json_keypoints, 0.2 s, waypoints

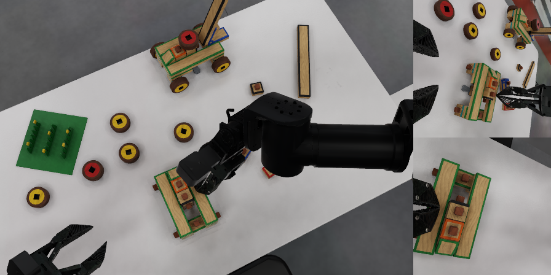R 389 -70 83, -11 41 -90, 96 27 1, 0. L 381 179 113, 28 -77 -57, -94 -34 0, 44. Camera 221 -8 1004, 28 -13 -95, -43 -90 0
{"right": {"points": [402.3, -120.1, 191.1, 379.5, -73.2, 82.6, 398.7, -67.8, 82.7]}, "left": {"points": [347.3, 271.0, 181.6, 351.0, 167.7, 112.6, 411.4, 189.7, 112.9]}}

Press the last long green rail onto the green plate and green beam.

{"right": {"points": [398.5, -120.9, 182.4, 375.2, -74.5, 73.8, 394.4, -69.1, 73.8]}, "left": {"points": [347.4, 271.1, 181.5, 350.4, 167.6, 112.6, 412.0, 190.0, 112.8]}}
